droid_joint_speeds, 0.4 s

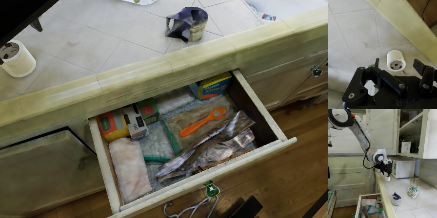R joints -7 22 19 -122 -10 161 -5, 632 139 90, 27 11 -96, -38 93 0, 85. Camera 259 98 369, 36 -27 -89, -61 -79 0

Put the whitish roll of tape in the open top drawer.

[0.03, 0.06, -0.01, 0.09, -0.03, -0.03, -0.01, 0.05]
